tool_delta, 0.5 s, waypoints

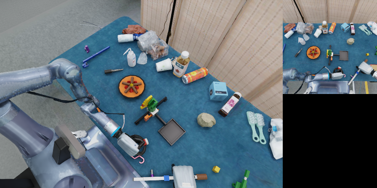R 145 811 2, -27 96 -1, -3 0 100, 33, tips -8 95 118, -22 123 143, -24 79 88, -41 80 80, -57 82 66. L 11 819 157, 63 73 27, 38 1 -92, 28, tips 0 97 121, 19 121 149, 19 78 80, 37 82 73, 54 83 64. Camera 850, 0 89 46, 100 0 0

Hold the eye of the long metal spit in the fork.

R500500500500500500497t500500500i500500500r500500500 L495499505500503501472t500500500
